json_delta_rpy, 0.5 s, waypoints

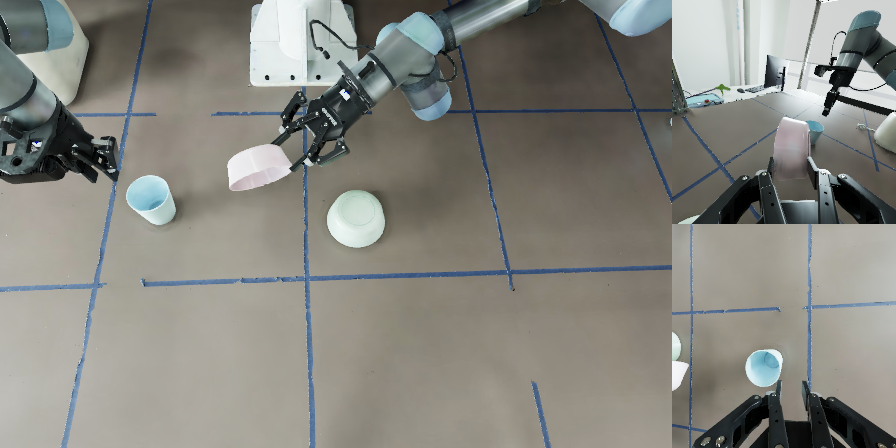R 437 -361 129, 0 13 -99, -2 -99 -13, 34. L 422 -39 153, 47 -77 -44, -80 -58 17, 51. Camera 854 -7 804, -41 7 -91, 6 100 5

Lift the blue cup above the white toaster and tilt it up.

{"right": {"position": {"x": -0.5, "y": -1.2, "z": -1.0}, "rotation": {"roll": -0.2, "pitch": 0.0, "yaw": -0.1}, "grip": 0.39}, "left": {"position": {"x": 11.7, "y": 0.8, "z": -29.7}, "rotation": {"roll": -8.8, "pitch": 37.6, "yaw": 28.6}, "grip": 0.13}}
